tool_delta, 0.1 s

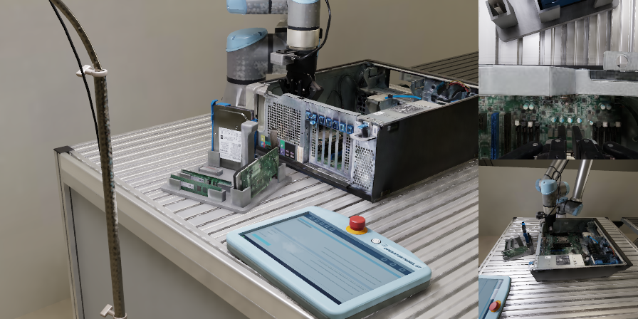R 147 466 1481, -1 100 0, -64 -1 77, 11. Camera 567, 0 37 93, 100 0 0

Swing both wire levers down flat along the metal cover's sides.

R499500503501500500539
